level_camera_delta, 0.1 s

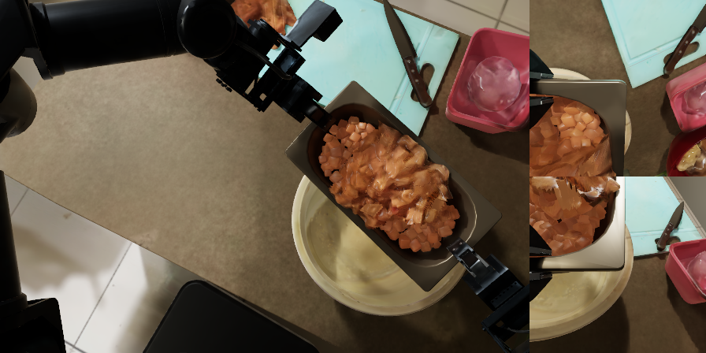R 318 689 53, -10 81 58, 72 46 -52, 16. L 100 689 281, 59 80 -12, 50 -48 -72, 17. Camera 902, 0 97 25, 100 0 0

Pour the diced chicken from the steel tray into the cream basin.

R510491500504502497484 L513491502503500496483
